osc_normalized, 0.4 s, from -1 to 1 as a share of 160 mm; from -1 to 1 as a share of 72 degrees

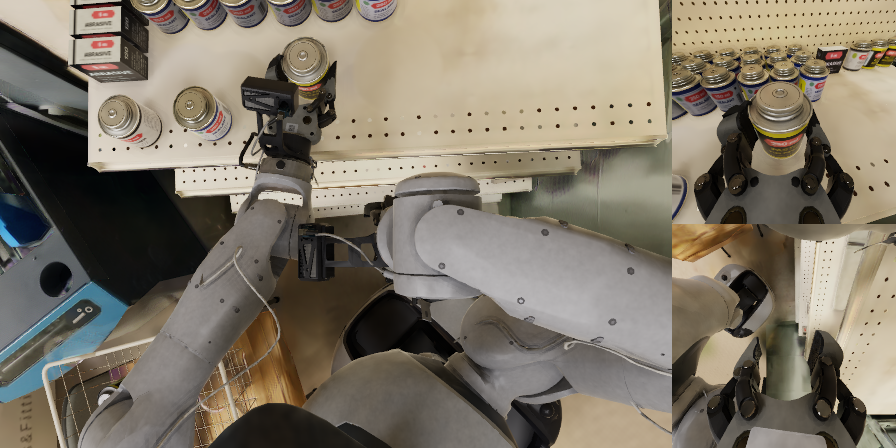R 222 -216 79, 16 15 -98, 73 -69 1, 67. L 480 -319 76, 58 -81 -7, -82 -58 -1, 66. Camera 204 -217 715, 13 5 -99, -70 -70 -13

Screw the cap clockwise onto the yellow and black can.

[0.028, 0.066, -0.036, -0.009, -0.003, 0.060, -0.12, 0.035, -0.056, -0.098, -0.002, 0.001, 0.000, 0.56]
